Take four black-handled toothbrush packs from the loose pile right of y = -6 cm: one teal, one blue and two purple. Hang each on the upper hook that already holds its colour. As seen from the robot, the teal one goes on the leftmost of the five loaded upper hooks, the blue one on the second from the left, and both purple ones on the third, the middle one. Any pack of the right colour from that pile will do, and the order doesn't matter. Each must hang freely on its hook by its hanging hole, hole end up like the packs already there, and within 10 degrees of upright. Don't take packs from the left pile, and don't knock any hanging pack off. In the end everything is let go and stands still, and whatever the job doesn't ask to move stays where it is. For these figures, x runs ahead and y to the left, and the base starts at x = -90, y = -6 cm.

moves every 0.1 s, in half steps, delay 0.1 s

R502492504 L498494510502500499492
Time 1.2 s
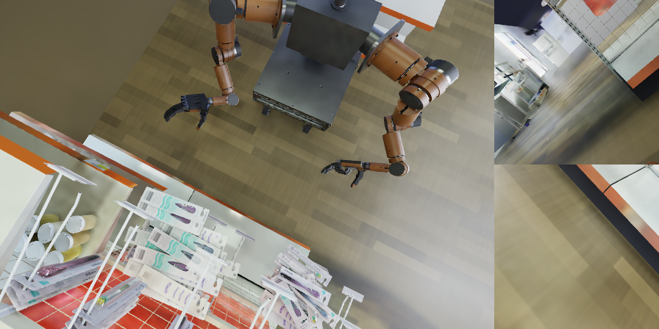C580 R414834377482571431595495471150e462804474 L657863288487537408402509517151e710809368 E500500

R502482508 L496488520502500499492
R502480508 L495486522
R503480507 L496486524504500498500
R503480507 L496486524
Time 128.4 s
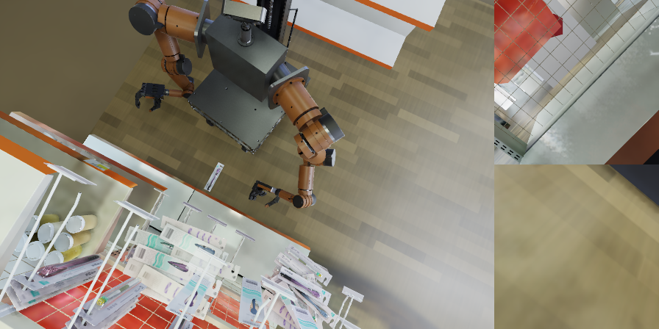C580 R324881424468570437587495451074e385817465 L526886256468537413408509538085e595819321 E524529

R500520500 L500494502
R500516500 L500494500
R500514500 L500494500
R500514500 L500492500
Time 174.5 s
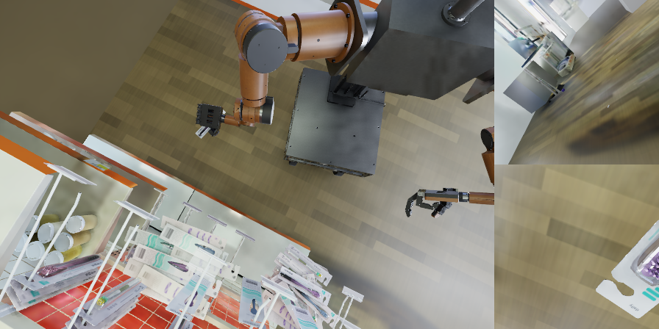C580 R444840380514598517566504425013e499729351 L730795240509546412401512496085e769733323 E471529

R500486497 L498482501
R500484497 L498482501502500499500
R500480500 L500476503
R500478500 L498474501
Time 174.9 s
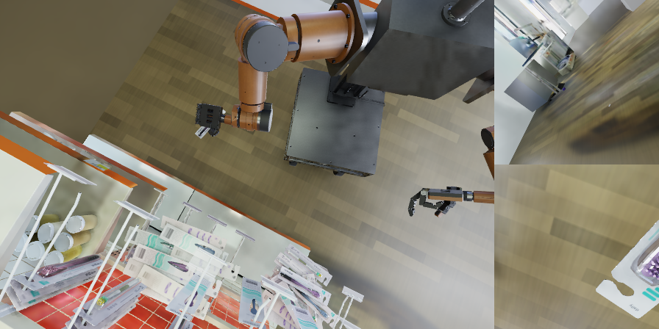C580 R445835379514597518566504425013e497726343 L730790241510547412401512496085e770733324 E471529

R499478498 L498474501
R499478498 L498474501
R500476500 L498474501503500500500
R502484499 L498482501
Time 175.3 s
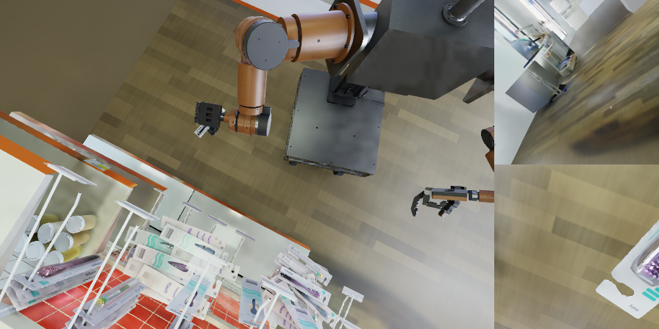C580 R444830379514597518566504425013e495723337 L730784241510547412401512496085e770733324 E471529

R502486499 L498480501
R500480500 L498476501
R499478498 L498474501e520500496
R499478498 L498472501e524500495
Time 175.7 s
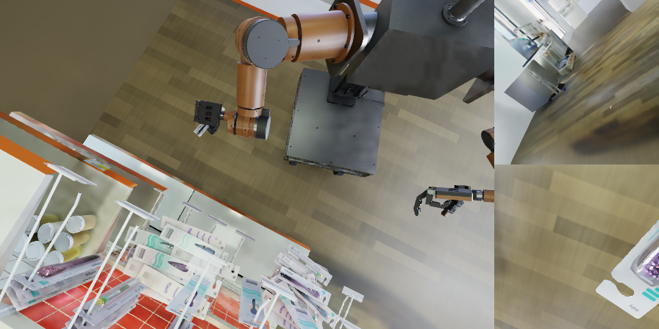C580 R445826379514597518566504425013e494720333 L730779242510548413401512496085e771733322 E471529

R500478500 L498474504
R500478500 L497474503
R500484500 L498482501
R502484499 L500482500e525498489
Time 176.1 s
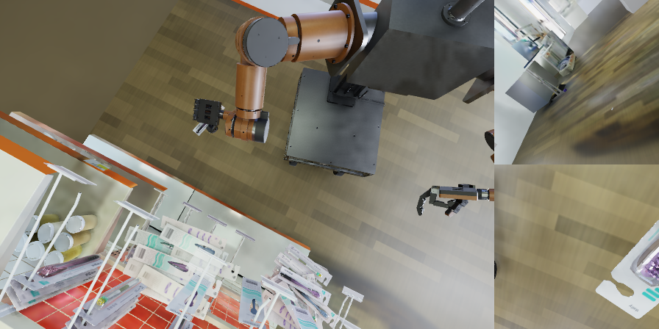C580 R444821379514597518566504425013e492717330 L729773242509548413401512496085e774733321 E471529

R502480499 L498476501502500499500e531498486
R499478498 L498476504
R499478498 L498472501
R500478500 L498472501
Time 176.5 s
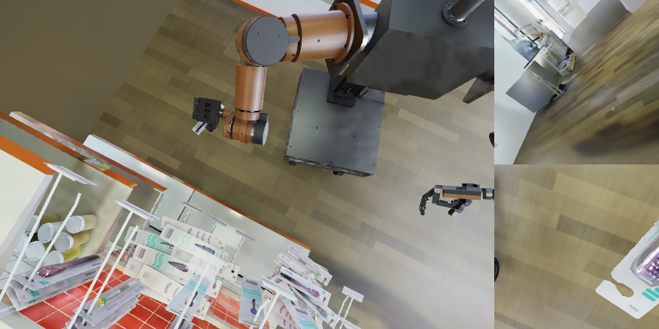C580 R444817379514597518566504425013e491715327 L729768243510549413401513496085e777732319 E471529

R500478500 L498474501e509482492
R500480500e487484498 L498478501503500500500e508486491
R500480500e490480504 L500478503e508480493
R498478501 L498474501
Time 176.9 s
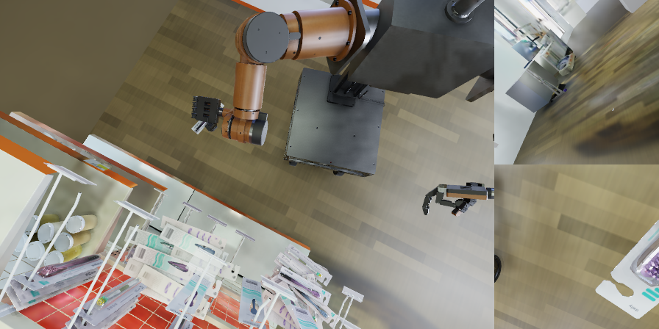C580 R445813378514597518566504425013e490711327 L729763243510549414401513496085e778728318 E471529

R500472500 L498470504
R500472500 L497468503
R500472500 L497468503e516462500
R500474500 L498470504e517462498
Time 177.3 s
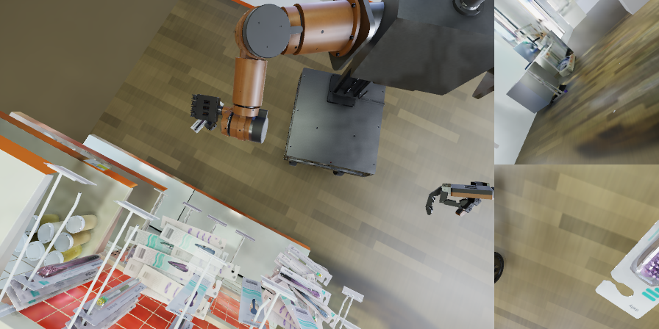C580 R445808378514597518566504425013e490706328 L728757244510549414401513496085e778722319 E471529

R501480502 L501478504
R500478503 L498478501502500499500
R498476501 L498474501
R500472500 L497468503
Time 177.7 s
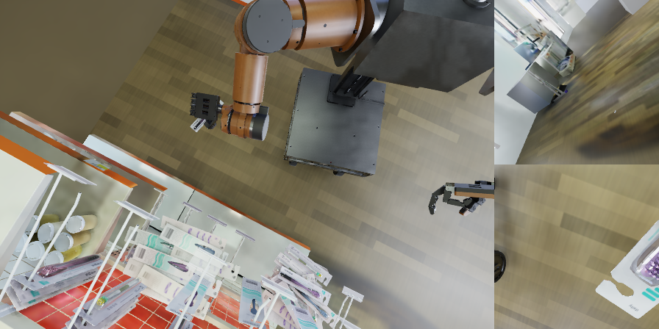C580 R445804378514597518566504425013e490701329 L728753244510550414401513496085e779716319 E471529

R500474500 L497468503
R498472501 L500468503503500500500e509468495
R498472501 L500470503e510470494
R500482500 L498480501
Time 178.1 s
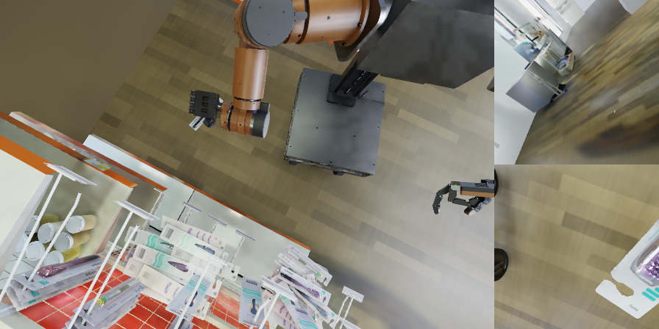C580 R445799379514597518566504425013e490695329 L727747245510551414401513497085e780710319 E471529

R500478500 L498476504
R500478500 L498474501
R498472501 L498468504
R498474501 L497470503
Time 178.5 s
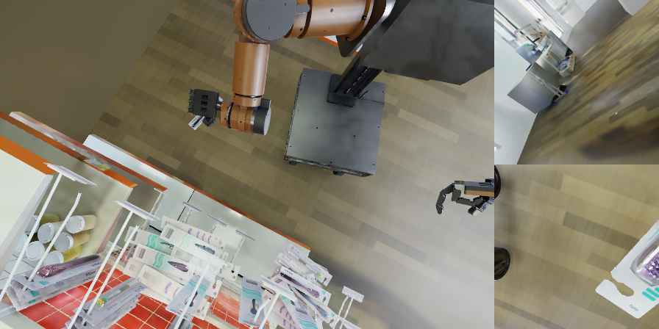C580 R445794378514597518566504425013e491690330 L727742245510551414401513497085e779705319 E471529

R500472500 L498468501503500500500
R500472500 L498470501
R500482500 L497478500e506474500
R500488503 L500488503e510484502
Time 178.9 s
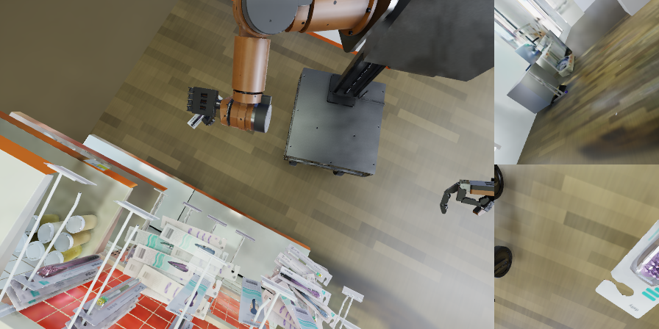C580 R445790378514597518566504425013e491686331 L727736246510552415401513497085e778700319 E471529

hold
hold
Le510492502
Le511492501
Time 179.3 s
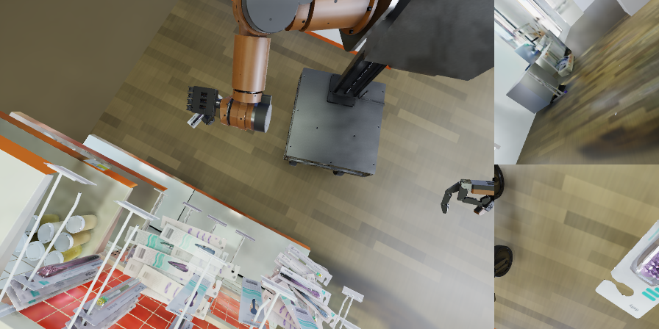C580 R445789379514597518566504425013e491685331 L727735246509552415401513497085e778699319 E471529

Le511492501
R489494499500498503500e501500502
R455476497501494513500e505504506
R416452492501486528500e510510515
R388428479500480540500e517516522
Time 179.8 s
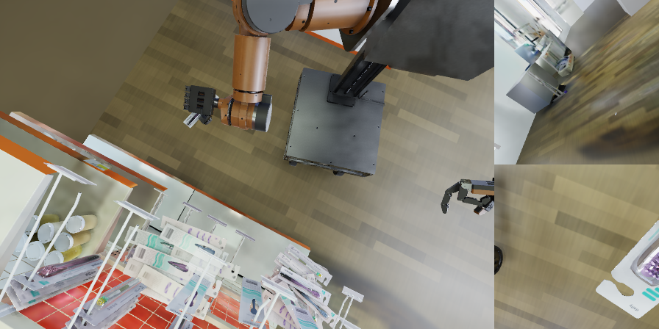C580 R437785378506598518568509428013e492686332 L727735246509552415401513497085e778699319 E471529

R379406462500474548500e524518527
R382386436496466554500e528522534
R400374410493458556500e533522540
R434370388492454555500e537522545
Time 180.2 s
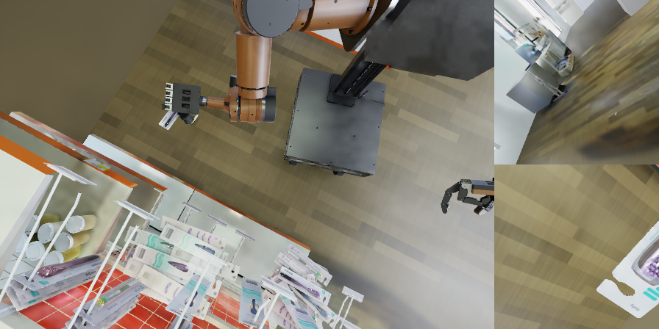C580 R412762366464593512574536443013e497690338 L727735246509552415401513497085e778699319 E471529

R476370369488450553500e542522545
R520382360483448547500e545520551
R561400364482446540500e548518551
R596422379481448533500e548514554
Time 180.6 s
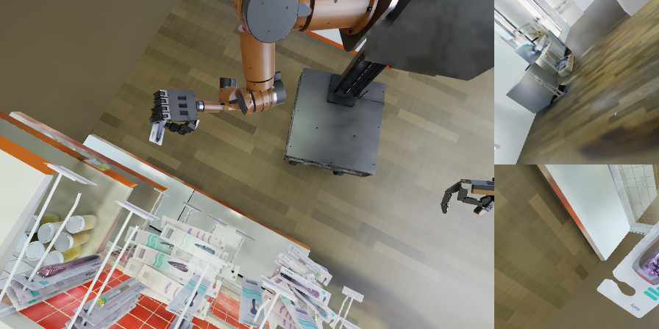C580 R409735338432571482572560466013e506694348 L727735246509552415401513497085e778699319 E471529

R620440397479452524500e547510554
R634454417479454516500e549506550
R633466442482460510500e544504547
R624474460483468507500e538500544
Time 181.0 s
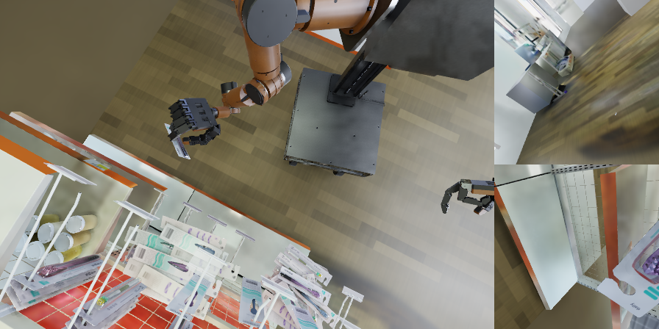C580 R436722316434553447570569481013e516697359 L727735246509552415401513497085e778699319 E471529

R605484474486474502500e529500536
R574490488492482499500e522498526
R544494496496490501500e513498515
R517498498e501500504
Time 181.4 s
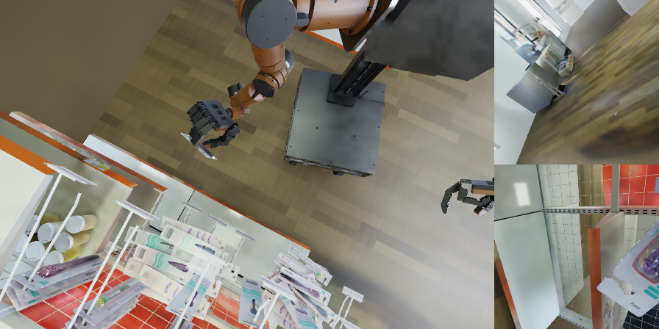C580 R455718312443546432571569487013e522697366 L727735246509552415401513497085e778699319 E471529

hold
hold
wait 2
R499496496e499498498
R498488480500494503500e495498494
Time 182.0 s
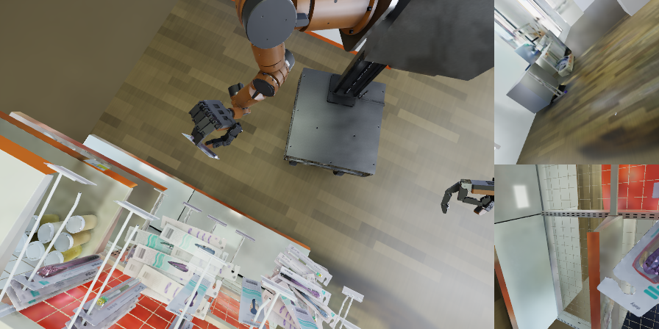C580 R457718311444546431571569488013e522697366 L727735246509552415401513497085e778699319 E471529

R498476459499488508500e485500489
R498462440498484513500e478498484
R501450425499478517500e476498479
R504440411503474521500e473496476
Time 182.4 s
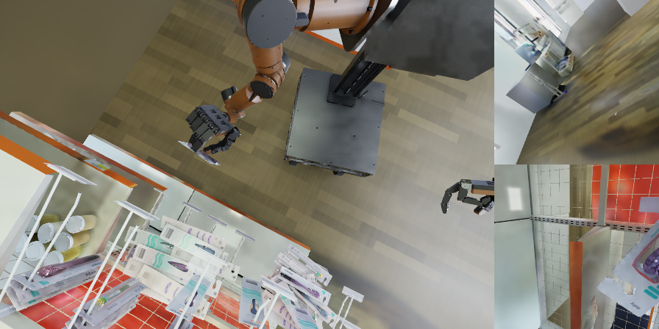C580 R456712301448542425567574494013e519696364 L727735246509552415401513497085e778699319 E471529

R511432403504472526500e471494473
R518424396502468530500e462494469
R524418397505468536500e457492469
R531414396507470542500e459490469
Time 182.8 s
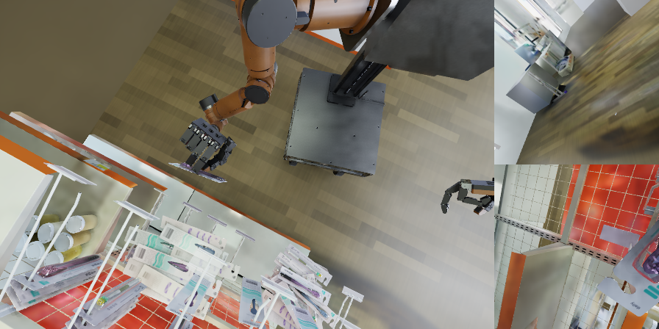C580 R459697279458534416550586510013e512695358 L727735246509552415401513497085e777699319 E471529

R541412398510470545500e459488469
R546416407511474549500e459486469
R551420413511476555500e455484470
R553426421512480556500e452482473
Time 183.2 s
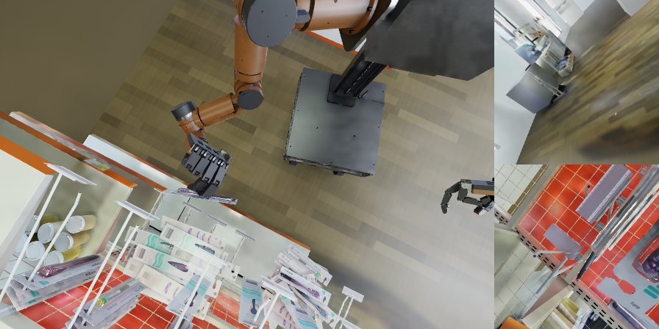C580 R468679258466528410513596525013e503693351 L727735246509552415401513497085e777699319 E471529

R554432426512484559500e453482474
R555440436509488562500e450480477
R550448445507492563500e450480480
R546458452507494563500e450478483
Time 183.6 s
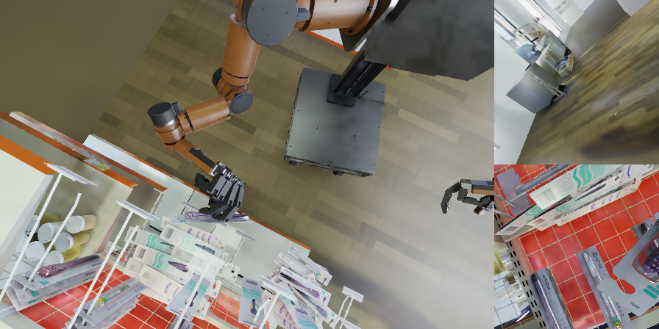C580 R480665242465520409467589532013e493689346 L727735246509552415401513497085e777699319 E471529

R539464460506498561500e451478484
R535470467502500560500e453478488
R532476472500500558500e452476491
R527482479499502554500e455478494
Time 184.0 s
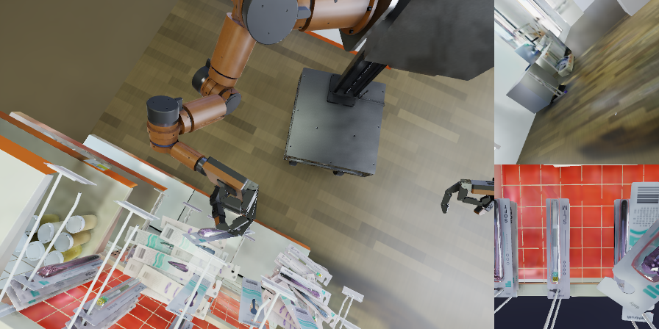C580 R489659234460506409431564534013e483684343 L727735246509552415401513497085e777699319 E471529

R522484483497502551500e460478497
R518490487497502545500e462478499
R515492490496502541500e464480502
R512494492496502535500e469482501
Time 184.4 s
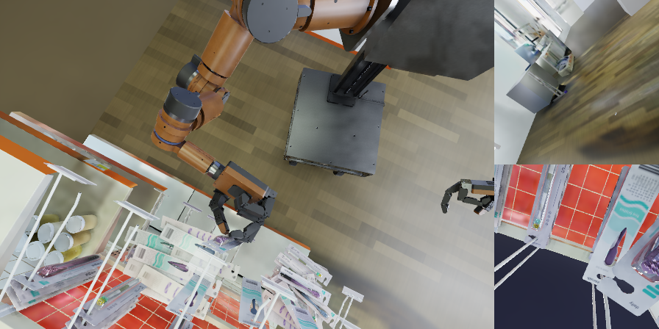C580 R493656230459489409413535535013e474680342 L727735246509552415401513497085e778699319 E471529

R509496495497502530500e476486503
R509498498497500524500e479488503
R506500498498500515500e484492503
R502500499497500508500e493496504
